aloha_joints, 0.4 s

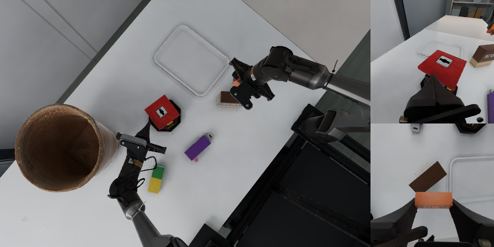R joints 15 89 -68 4 67 -77, 305 -217 167, 9 6 -99, 99 -5 9, 60. L joints -6 123 -75 89 -58 -56, 464 80 133, 35 -86 -37, -93 -38 0, 0. Camera 335 44 938, 5 -6 -100, -77 -64 0
[-0.097, 2.145, -1.312, 1.550, -1.004, -0.973, 0.00, 0.269, 1.561, -1.190, 0.072, 1.161, -1.344, 0.60]

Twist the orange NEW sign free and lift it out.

[-0.072, 2.130, -1.307, 1.539, -0.976, -0.971, 0.00, 0.231, 1.571, -1.057, -0.217, 1.127, -1.286, 0.19]
